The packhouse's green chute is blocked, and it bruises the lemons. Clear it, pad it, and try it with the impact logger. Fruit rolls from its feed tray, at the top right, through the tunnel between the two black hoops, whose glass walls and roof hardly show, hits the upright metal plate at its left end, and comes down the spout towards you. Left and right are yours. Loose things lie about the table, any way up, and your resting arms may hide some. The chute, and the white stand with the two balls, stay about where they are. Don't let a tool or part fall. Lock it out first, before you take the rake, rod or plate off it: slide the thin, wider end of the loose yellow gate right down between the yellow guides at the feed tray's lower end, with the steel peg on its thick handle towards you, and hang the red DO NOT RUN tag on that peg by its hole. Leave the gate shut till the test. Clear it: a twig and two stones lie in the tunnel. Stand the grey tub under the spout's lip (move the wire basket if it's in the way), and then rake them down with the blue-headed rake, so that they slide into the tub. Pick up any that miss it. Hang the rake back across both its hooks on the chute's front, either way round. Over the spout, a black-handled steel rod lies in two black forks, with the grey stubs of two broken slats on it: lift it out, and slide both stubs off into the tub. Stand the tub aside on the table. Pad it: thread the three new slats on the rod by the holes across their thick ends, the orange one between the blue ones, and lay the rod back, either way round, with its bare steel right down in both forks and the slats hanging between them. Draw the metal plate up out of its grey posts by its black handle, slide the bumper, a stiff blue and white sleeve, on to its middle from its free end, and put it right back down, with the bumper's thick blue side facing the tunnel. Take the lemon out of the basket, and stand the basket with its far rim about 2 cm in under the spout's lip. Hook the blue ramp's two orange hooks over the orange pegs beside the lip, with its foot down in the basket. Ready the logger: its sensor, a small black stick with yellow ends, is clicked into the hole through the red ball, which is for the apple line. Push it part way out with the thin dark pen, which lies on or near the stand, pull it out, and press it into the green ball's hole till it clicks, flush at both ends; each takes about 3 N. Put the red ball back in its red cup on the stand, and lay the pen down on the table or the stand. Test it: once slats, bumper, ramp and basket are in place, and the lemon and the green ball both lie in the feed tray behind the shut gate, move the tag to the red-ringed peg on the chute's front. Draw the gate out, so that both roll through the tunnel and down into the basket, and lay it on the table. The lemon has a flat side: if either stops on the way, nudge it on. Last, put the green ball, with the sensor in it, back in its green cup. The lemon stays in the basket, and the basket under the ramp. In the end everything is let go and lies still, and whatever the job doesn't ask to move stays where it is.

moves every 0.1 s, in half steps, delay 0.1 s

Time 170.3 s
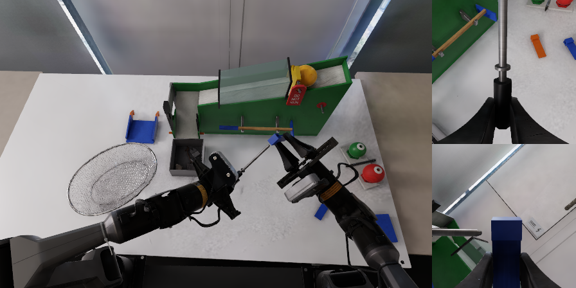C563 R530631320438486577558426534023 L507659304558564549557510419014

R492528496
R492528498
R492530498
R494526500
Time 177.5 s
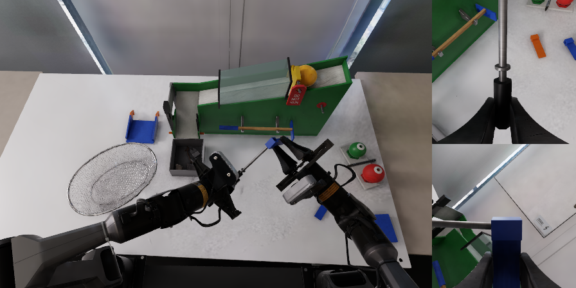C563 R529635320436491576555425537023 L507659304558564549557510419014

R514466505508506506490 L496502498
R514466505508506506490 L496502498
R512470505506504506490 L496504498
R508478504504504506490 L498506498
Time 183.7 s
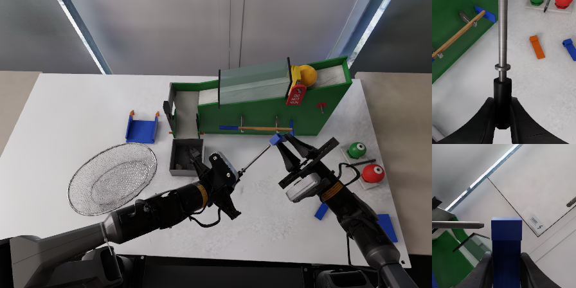C563 R531632321438488578558426534023 L507659303559564549557510419014

R498496496 L498506500
R498496496 L498504500
L500504500
L500504500
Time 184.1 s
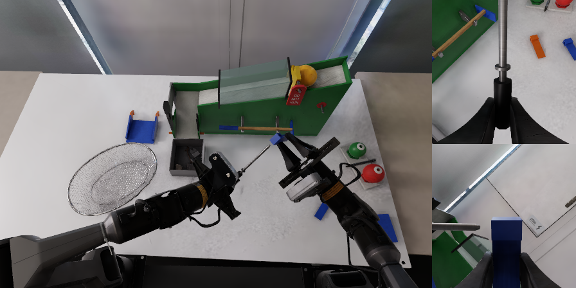C563 R531631321438487578558426534023 L507659303559564549557510419014

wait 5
R496506500
R494512500498500500490
R492518500
R494518500
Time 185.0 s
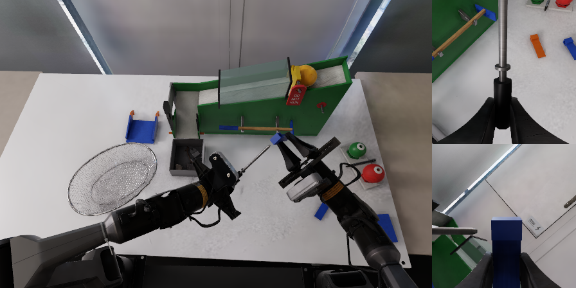C563 R531630320438485577559427534023 L507659303558564549557510419014

R496520502
R498520502
R498518502
R498518502
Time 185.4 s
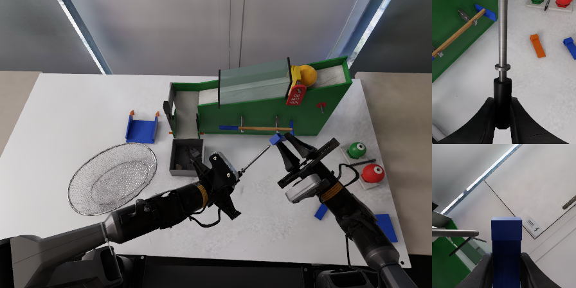C563 R531630320439485578559426533023 L507659303558564549557510419014

R496518502
R498516502
R498512504
R500506504
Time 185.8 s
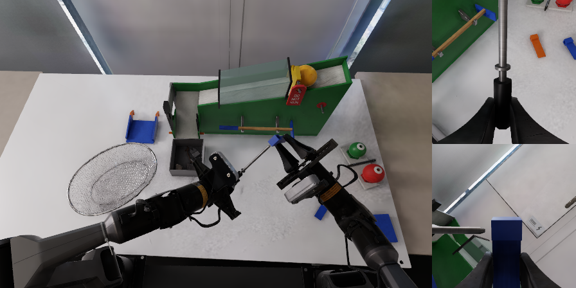C563 R530632320438487578559426534023 L507659303558564549557510419014

hold
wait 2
R498504498
R494508496
R492512494
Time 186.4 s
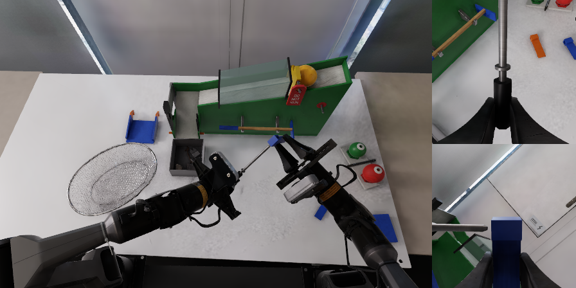C563 R530633320438487578559427534023 L507659303558564549557510419014

R492514494
R494514496
R492514496
R494510496
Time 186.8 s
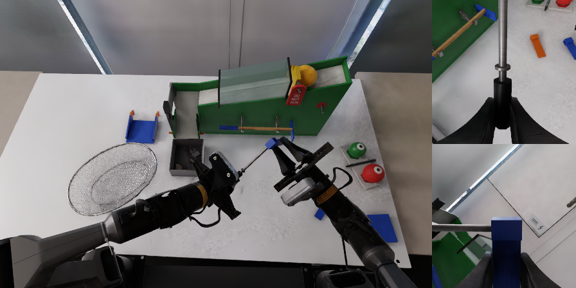C563 R528635319438487578559427534023 L507659303558564549557510419014

R498506498
hold
hold
hold
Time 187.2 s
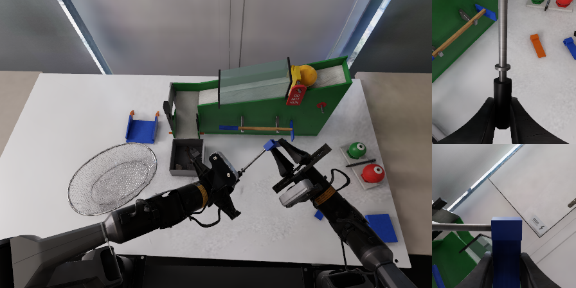C563 R528636319438487578559426534023 L507659303558564549557510419014

R494508496
R488514495
R488518495
R492512496
R494508496500500502490
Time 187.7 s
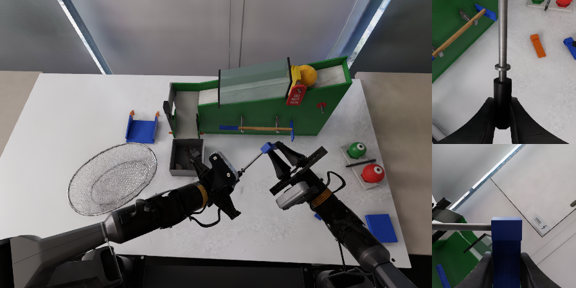C563 R526638318438488578558426534023 L507659304558565549557510419014

R492508494
R490510493
R490510493
R494506494
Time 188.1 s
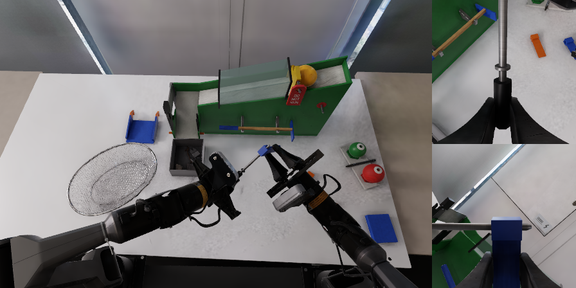C563 R525640317438488578559427535023 L507659304558565549557510419014

R498502498
hold
R498498498502500500514
R500498498502500500514
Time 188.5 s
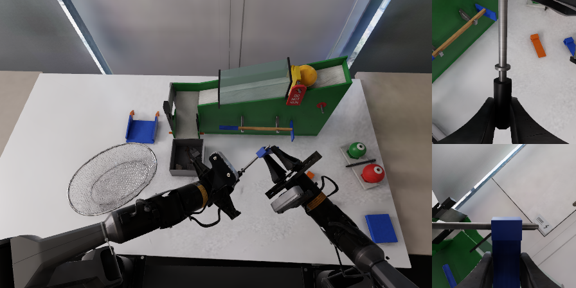C563 R524641317438487578559427535026 L507659304558565549557510419014

R500498498500500500510
hold
hold
hold
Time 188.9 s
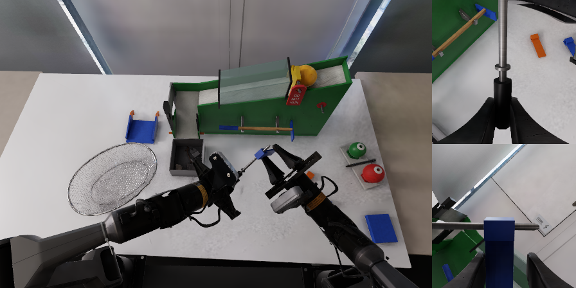C563 R524641317439487578559427535036 L507659304558565549557510419014

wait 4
R521502479
R539506456
R541510451
R539524484484506505508
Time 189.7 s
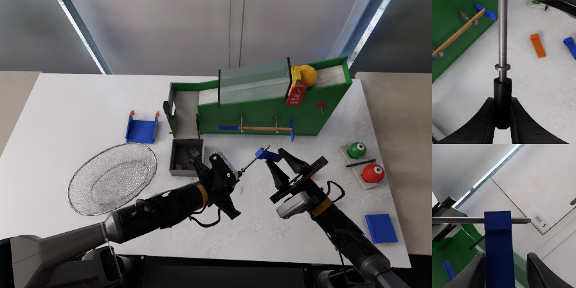C563 R529642312439488578559427535036 L507659304558565549557510419014

R537534514471512510508
R536540540461518512500
R535544552457520513500
R531542556459520514500
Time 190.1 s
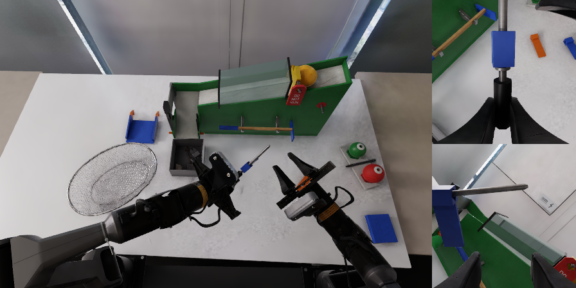C563 R534647315445499584566438542044 L507659304558565549557510419014

R531540554459522514500
R533544554459524516500
R535544552457526517500
R535546548459526516500
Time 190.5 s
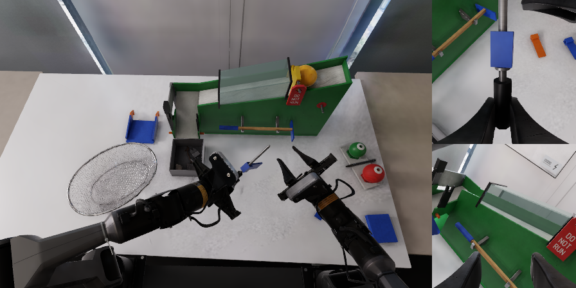C563 R540654324456515588576454546044 L507659304558565549557510419014

R535548546459526516500
R532548540461528518500
R532546536461528518500
R534546534461530518500
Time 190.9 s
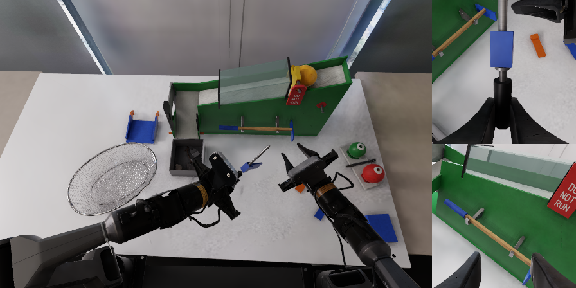C563 R546662330468532589586471542044 L507659304558565549557510419014

R536548532461530518500
R534548526463530518500
R529548520465530516500
R529548516465530516500
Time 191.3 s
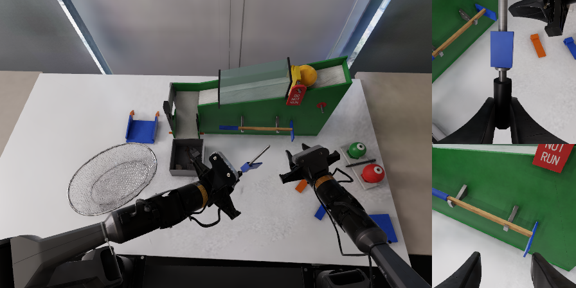C563 R552670334479548585594488530044 L507659304558565549557510419014

R529548514465532516500
R527548510465532516500
R527546508465532514500
R526546504465534514500
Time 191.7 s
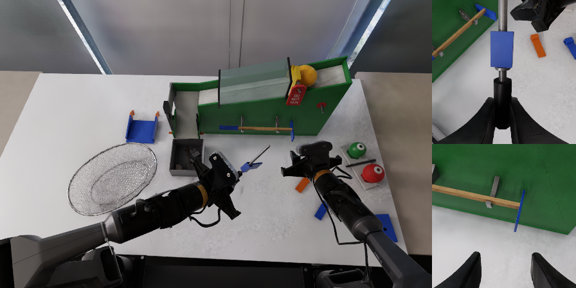C563 R557678336489562577599500514044 L507659304558565549557510419014

R526546500467534516500
R526546498467536516500
R526544496467536514500
R524542493467538512500
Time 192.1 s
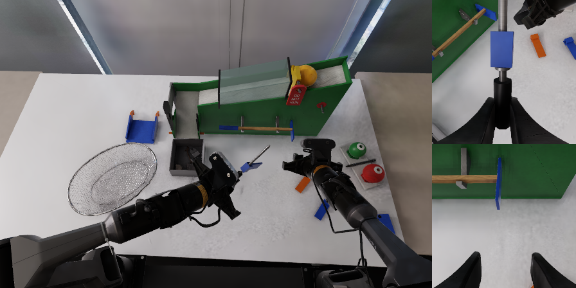C563 R562686335499577564599510490044 L507659304558565549557510419014

R521540489469538510500
R519540485469538510500
R519538483468538508500
R517536481468536508500
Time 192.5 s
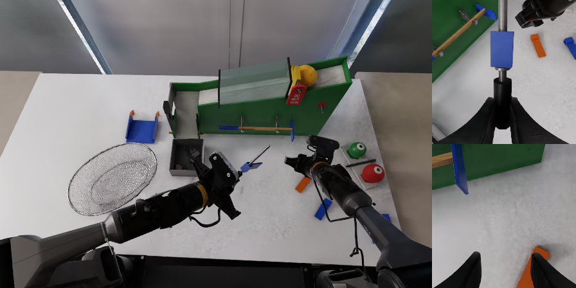C563 R566692333507586551594511469044 L507659304558565549557510419014

R515536479468538508500
R509526485478526505500
R507522484480524503500
R507518484482522501500
